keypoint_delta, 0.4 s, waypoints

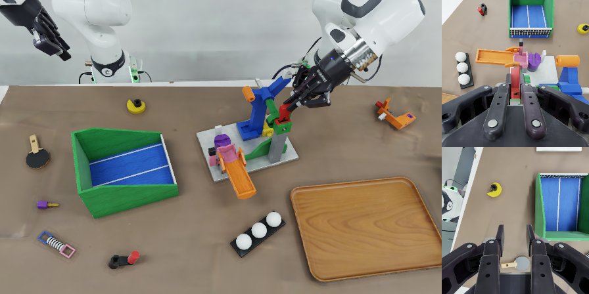R -365 557 672, 32 94 11, 33 0 -95, 30. L 190 647 591, -66 72 -22, -31 0 95, 14. Camera 896, 2 82 58, 100 -2 0

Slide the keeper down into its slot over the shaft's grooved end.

R500500500502500496499500504 L499506501505501488496501514
